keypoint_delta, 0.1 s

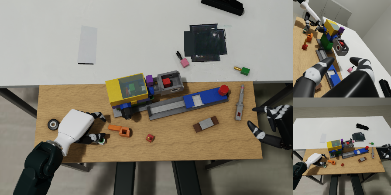R 277 787 190, -91 14 40, 28 -51 81, 27, tips 8 72 188, 24 120 186, 7 87 132, -14 98 127, -34 112 121. L -137 965 195, 73 68 8, 2 -14 99, 34, tips 10 98 185, 0 139 196, 15 94 146, 37 102 140, 57 114 131. Camera 1017, 0 96 29, 100 0 0

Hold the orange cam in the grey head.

R525507474501499511510489519t500500500i500500500r500500500 L510507503499502491498499499
